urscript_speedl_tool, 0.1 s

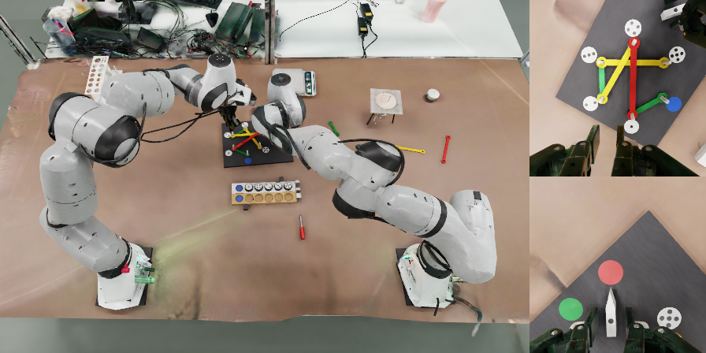R 46 1257 822, 1 100 0, -59 0 -81, 33. L -140 1154 809, 0 100 0, 59 0 -81, 22. Camera 1286, 0 89 45, 100 0 0

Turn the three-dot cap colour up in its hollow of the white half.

speedl(in_tool([0.006, -0.002, -0.148, 0.00, 0.00, 0.00]), a=5) # right
rq_move(110) # right
speedl(in_tool([0.000, 0.000, 0.000, 0.00, 0.00, 0.00]), a=5) # left
rq_move(191) # left
